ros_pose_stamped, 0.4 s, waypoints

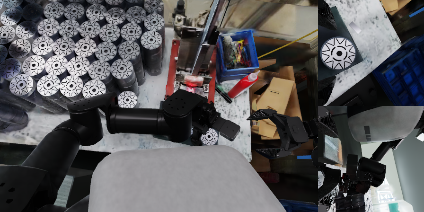R 271 -235 255, -25 96 8, 95 26 -15, 92. L 280 -160 53, -19 -38 -91, -88 47 -1, 92. Camera 147 20 849, 26 5 -96, 18 -98 0
right_pose: {position: {x: 0.2708, y: -0.2350, z: 0.2545}, orientation: {x: -0.455, y: -0.501, z: -0.404, w: 0.615}}
right_gripper: {position: 0.0921}
left_pose: {position: {x: 0.2795, y: -0.1595, z: 0.0527}, orientation: {x: 0.501, y: -0.837, z: 0.117, w: 0.183}}
left_gripper: {position: 0.0924}

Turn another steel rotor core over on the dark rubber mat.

right_pose: {position: {x: 0.2708, y: -0.2350, z: 0.2546}, orientation: {x: -0.455, y: -0.501, z: -0.404, w: 0.616}}
right_gripper: {position: 0.0924}
left_pose: {position: {x: 0.2796, y: -0.1513, z: 0.0532}, orientation: {x: 0.507, y: -0.835, z: 0.111, w: 0.182}}
left_gripper: {position: 0.0920}
